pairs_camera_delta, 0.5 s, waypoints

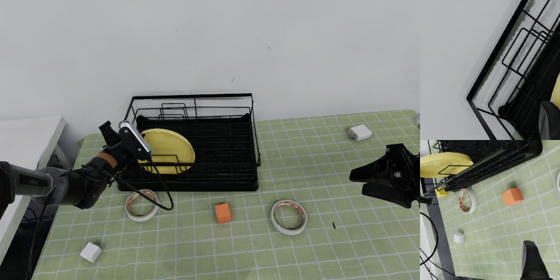R 261 71 444, -61 18 77, 66 65 38, 34. L -184 -12 666, 25 -46 85, 52 81 28, 4. Camera 651, -6 -68 -73

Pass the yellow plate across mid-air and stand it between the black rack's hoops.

R: position x=+0 y=+0 z=+0 rotation rx=+0.0 ry=+0.0 rz=-0.1 grip=-1 | L: position x=+2 y=+3 z=+3 rotation rx=+0.5 ry=+0.1 rz=+0.2 grip=-4
